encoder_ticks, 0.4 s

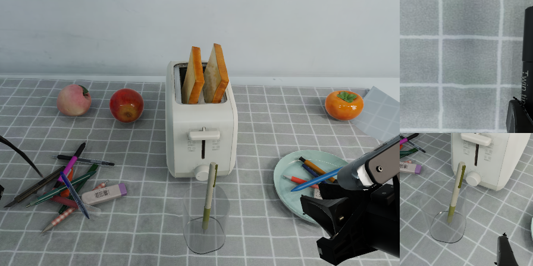R joints 35 58 -29 -18 7 17, 261 -130 195, 71 44 -55, 53 -84 2, 27. L joints 20 106 -60 -11 35 26, 363 396 33, 25 0 -97, -1 -100 0, 9. Camera 16 29 525, 74 -3 -67, -1 -100 3
2442,2704,1722,1844,2133,2240,27,2270,3258,1360,1917,2442,2346,9

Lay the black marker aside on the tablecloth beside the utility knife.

2442,2704,1722,1844,2133,2240,28,2266,3285,1372,1910,2407,2351,5
